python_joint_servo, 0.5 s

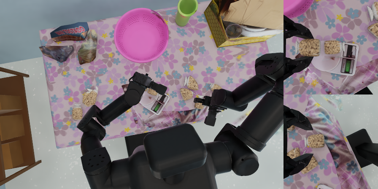R joints 61 -141 12 -140 17 28 12, 161 -327 68, 1 1 -100, 43 90 1, 79. L joints -30 22 -62 -108 -62 28 -100, 336 22 98, 0 0 -100, -81 59 -1, 57. Camera 216 56 1175, 6 -1 -100, -18 -98 0
right.servo_j([1.057, -2.466, 0.210, -2.436, 0.301, 0.494, 0.204])
right.gripper.move(0.079)
left.servo_j([-0.529, 0.382, -1.081, -1.877, -1.085, 0.495, -1.742])
left.gripper.move(0.057)

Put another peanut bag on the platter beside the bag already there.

right.servo_j([1.239, -2.452, 0.107, -2.318, 0.302, 0.521, 0.211])
right.gripper.move(0.078)
left.servo_j([-0.528, 0.374, -1.130, -1.771, -1.057, 0.486, -1.626])
left.gripper.move(0.017)
